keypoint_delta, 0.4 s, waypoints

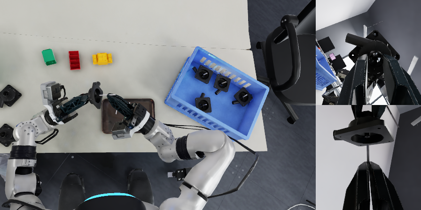R 3 652 156, -79 -28 54, -27 -63 -73, 2. L -61 674 160, 76 -55 36, -36 -81 -47, 17. Camera 860, 18 96 21, 98 -18 0

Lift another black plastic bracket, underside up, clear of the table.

R494505499499497496501502503 L500500500506513508494487493
